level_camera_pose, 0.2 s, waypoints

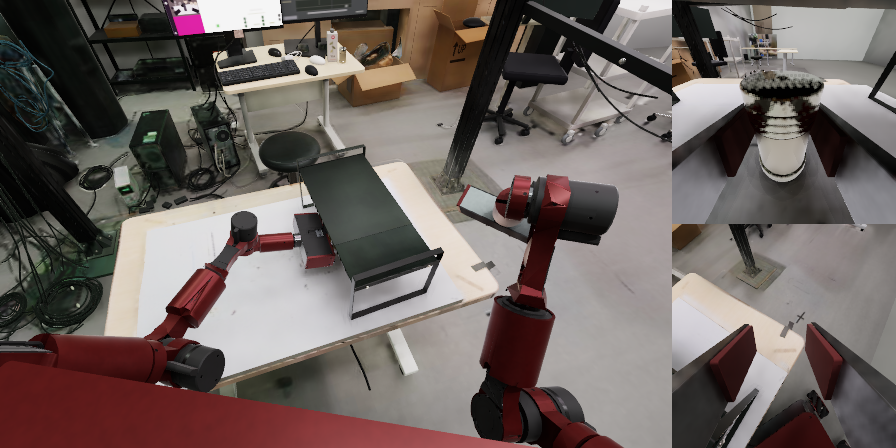R 346 497 446, 40 76 52, 79 0 -61, 40. L 41 686 575, 94 21 28, 29 0 -96, 42. Base. Head 8 48. Camera 737, 0 74 67, 100 0 0
R586624362540576552579500439040 L510672394594521528529500404042 B500500500 E500500

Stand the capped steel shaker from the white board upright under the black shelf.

R587624362540576552579500439040 L510672394594520528529500404000
